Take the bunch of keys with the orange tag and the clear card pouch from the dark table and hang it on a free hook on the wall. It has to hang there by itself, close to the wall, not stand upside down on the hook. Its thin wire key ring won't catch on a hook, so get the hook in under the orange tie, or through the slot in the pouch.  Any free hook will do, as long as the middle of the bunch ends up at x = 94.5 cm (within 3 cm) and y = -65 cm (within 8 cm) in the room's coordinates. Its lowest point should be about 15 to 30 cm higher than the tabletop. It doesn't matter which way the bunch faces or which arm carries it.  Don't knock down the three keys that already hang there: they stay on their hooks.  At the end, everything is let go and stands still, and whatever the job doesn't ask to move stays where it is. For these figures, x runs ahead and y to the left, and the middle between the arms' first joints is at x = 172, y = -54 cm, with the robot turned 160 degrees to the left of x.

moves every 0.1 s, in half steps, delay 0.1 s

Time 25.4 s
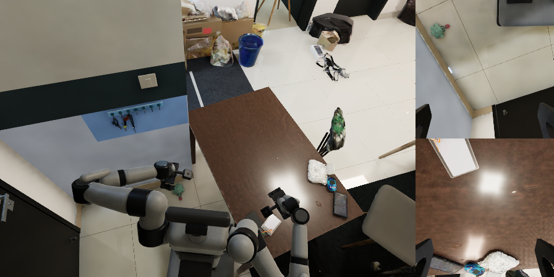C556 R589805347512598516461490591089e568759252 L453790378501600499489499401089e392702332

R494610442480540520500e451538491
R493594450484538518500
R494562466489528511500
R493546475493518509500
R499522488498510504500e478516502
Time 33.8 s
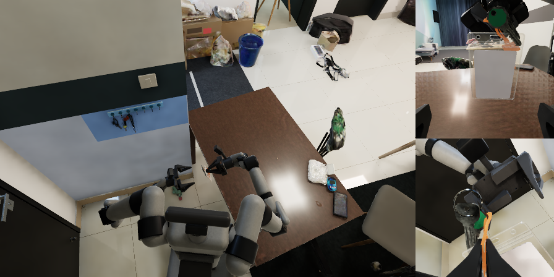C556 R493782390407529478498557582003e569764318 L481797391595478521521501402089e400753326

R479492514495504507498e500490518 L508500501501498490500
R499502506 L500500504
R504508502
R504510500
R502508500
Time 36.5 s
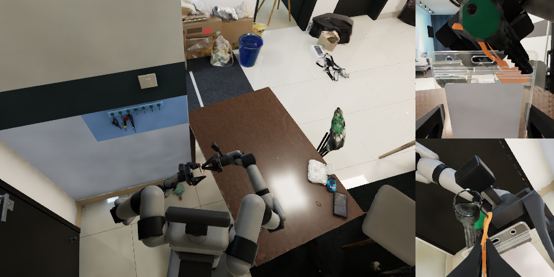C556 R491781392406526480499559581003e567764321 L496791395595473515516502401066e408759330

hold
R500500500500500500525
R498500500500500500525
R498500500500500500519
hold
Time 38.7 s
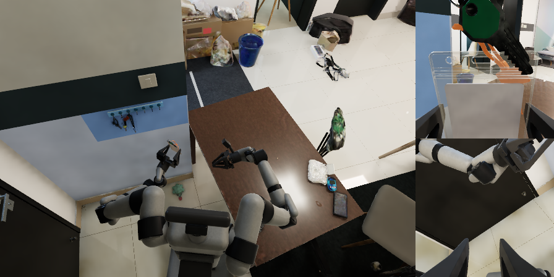C556 R505778395406526479498560580026e577753322 L450781433535485593593495464066e401756324

L438482559479450490490e534612424
Re510482503 L435494553476450486490e595666405
Re511480505 L431520548468448483490e638658437
R504498502 L430522556467450477490
L430494578473460473490
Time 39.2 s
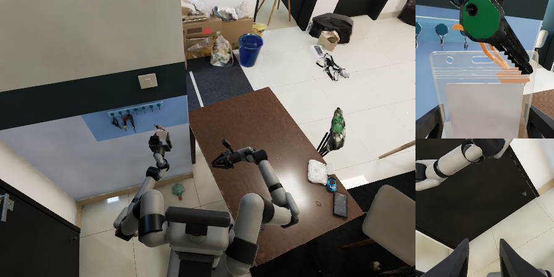C556 R505777395406525478498560580026e578751322 L432778450493505600598481508066e418773322

L419470593477466472490e613506595
L432476582481482476490e576484590
L459488565485496475490
Re509482505 L475502545488502481490
Re509482505 L475504531491500487490
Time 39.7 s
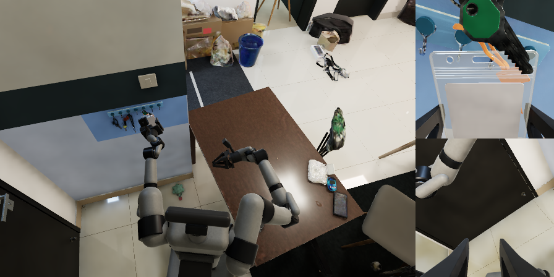C556 R505777395406525479498559581026e579751322 L419773466484521596591467523066e435774335

L488504515495502494490e526494519
L494504505e527502507
L502508500
L502510498
L500512498
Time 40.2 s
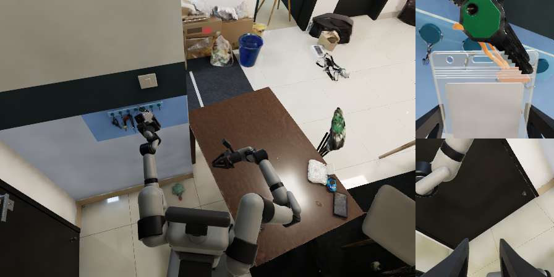C556 R505777395406526479498559580026e579749323 L417772468485522596591464523066e437772339

L500510498
L500510498
L500506498
hold
hold
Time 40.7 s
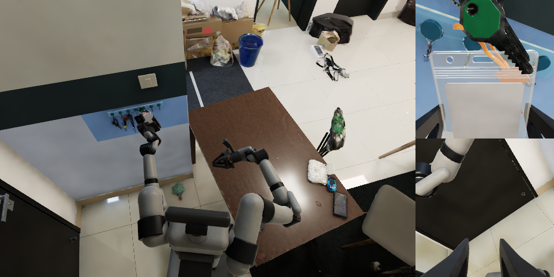C556 R505777395406526479498559581026e579749323 L417773468485523596591465523066e438772339

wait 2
L497510508
L494520519
L493524525e522488522
L495512527502502500490e527486525
L497508526
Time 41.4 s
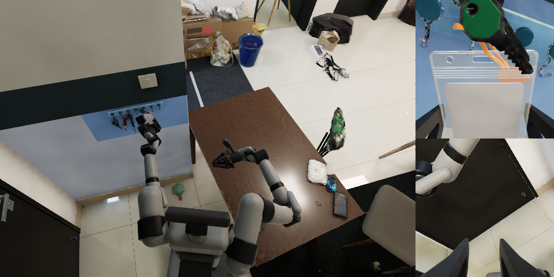C556 R505777395406526479498559581026e579749323 L416780471486525596591465522066e439771341

L495510525
L490512521
L492510519
L493506513
L495504509e517492510
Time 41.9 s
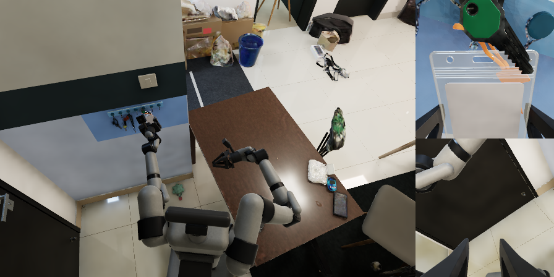C556 R505777395406526479498559581026e579749323 L415785475486525596591465522066e441767346

L495506507e519494510
L499510506
L500504504
L500506504
L500508502
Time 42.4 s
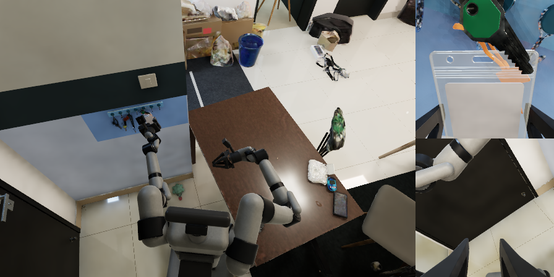C556 R505777395406526479498559581026e579749323 L415787476486524596591464522066e443767347

L500512502
L500506502
L500508500
L500512500
L502514500
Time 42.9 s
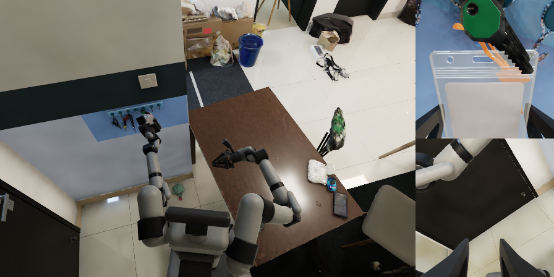C556 R505777395406526479498559581026e579749323 L415788477486523596591464522066e443766347

L502512500
L502510500
L502508498
L502508498
L500508498
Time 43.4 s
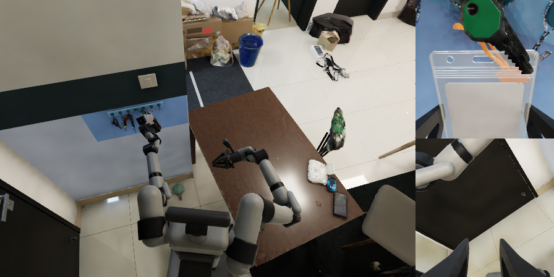C556 R505777395406526479498559581026e579749323 L414788477486523596591464522066e443766348

L500508498
L502506498
L502506498
L500506498
L500506498
L500506498
L500506498
L500506498498500498525
L500506498498500498525
L500502500500500500518
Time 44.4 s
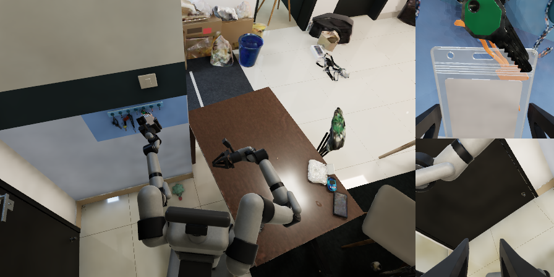C556 R505777395406526479498559581026e579749323 L415792476486525596591464522088e443766348

L498486504
L499482506
L496484504
L498488504
L501490488
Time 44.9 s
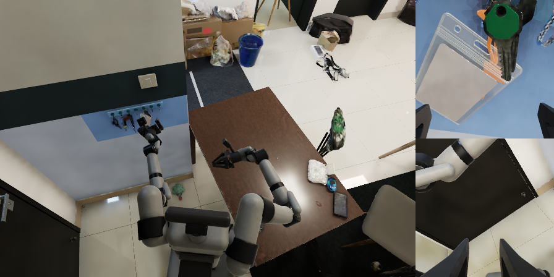C556 R505777395406526479498559581027e579749323 L415791476486524596591464522089e443768345

L503490474
L508490443
L513496418
L511494414
L510494421
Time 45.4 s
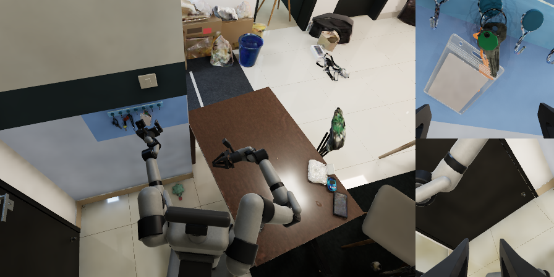C556 R505777395406526479498559581027e579749323 L416783463486522597591465521089e445775336

L510496445e530524459
L506498463e532514477
L506506483
L499504492
L498508496
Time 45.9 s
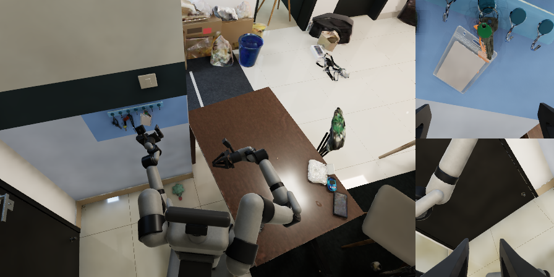C556 R505777395406526479498559581027e579749323 L418780456486522597591464521089e449780328

L498510496
L498510496
L498508496
L500506498
hold
hold
